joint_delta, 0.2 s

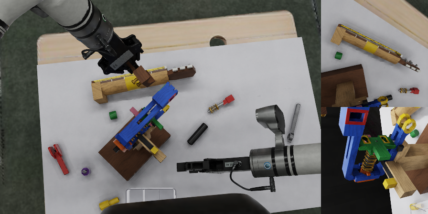R joints -7 91 -122 -90 110 60 -12, 159 -51 225, 5 89 -45, -9 -44 -89, 62. L joints -78 -86 125 49 81 87 113, 371 48 325, -14 -31 -94, 51 -84 20, 7. Camera 147 14 1018, 19 -2 -98, -11 -99 0

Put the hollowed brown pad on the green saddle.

R500500500500500500500501 L489451493442547504485493
